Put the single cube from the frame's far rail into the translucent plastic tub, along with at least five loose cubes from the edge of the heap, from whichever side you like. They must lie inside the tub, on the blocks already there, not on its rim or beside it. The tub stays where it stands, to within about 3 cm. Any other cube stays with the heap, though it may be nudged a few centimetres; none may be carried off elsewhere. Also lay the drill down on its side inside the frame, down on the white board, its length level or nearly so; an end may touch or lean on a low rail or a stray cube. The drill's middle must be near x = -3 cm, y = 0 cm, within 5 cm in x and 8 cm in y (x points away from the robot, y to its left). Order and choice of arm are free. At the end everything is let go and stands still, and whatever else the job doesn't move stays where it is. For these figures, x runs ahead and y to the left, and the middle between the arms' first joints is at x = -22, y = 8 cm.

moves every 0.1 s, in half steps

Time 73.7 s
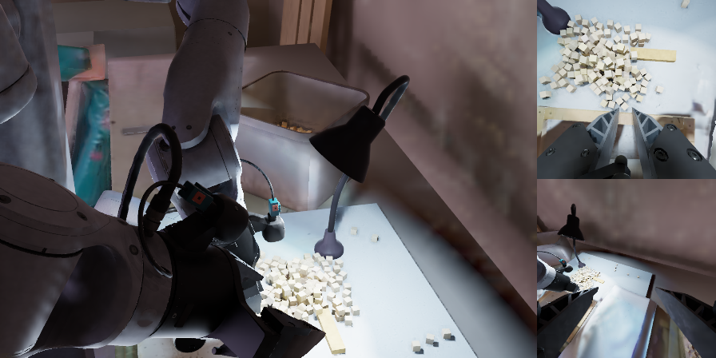C531 R505595356567557548558501418082e385566336 L496659424527596507526500403018e482564491

L504508503
L503508505
L503508505
L503510505
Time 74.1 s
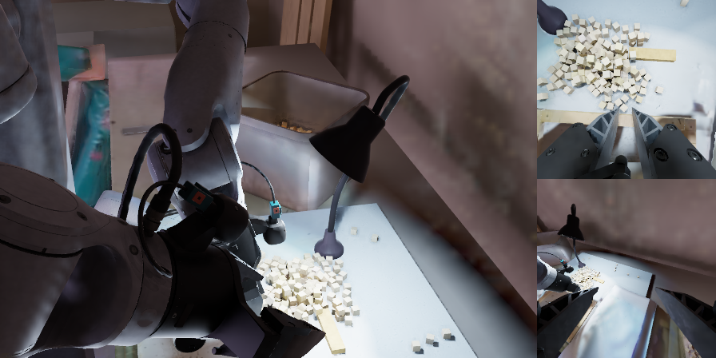C531 R505595356567557548558501418082e385566336 L496660424527596507525500403018e482565491

L503510505
L501510504
L501510504
L502508502
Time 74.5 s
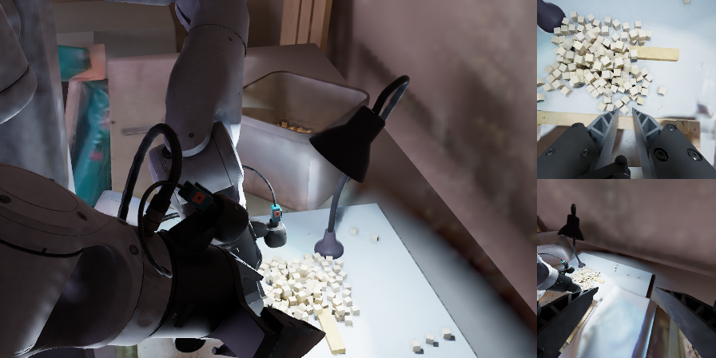C531 R505595356567557548558501418082e385566336 L496662424527596507525500403018e482566491

L504508503
L504508503
L502510502
L502510502
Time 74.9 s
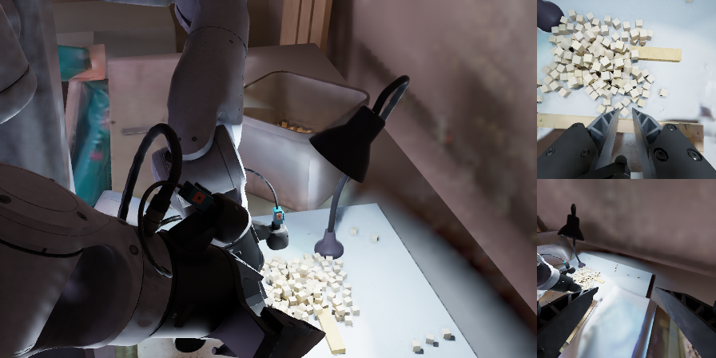C531 R505595356567557548558501418082e385566336 L497663425527596507526500403018e482566491

L500508502
L500504500500502500482
L500502500500502500482
L500502502500500500489
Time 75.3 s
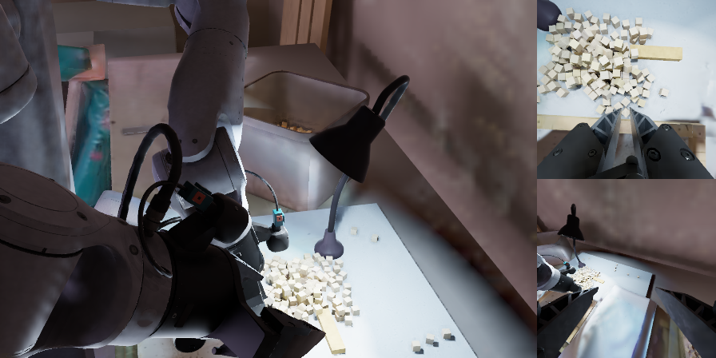C531 R505595356567557548558501418082e385566336 L497663425527596507525500403011e482566492

L500502502500500500489
L500502502500500500489
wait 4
L498476500
L494450499
L503430535498510500490
L511428574498522500490
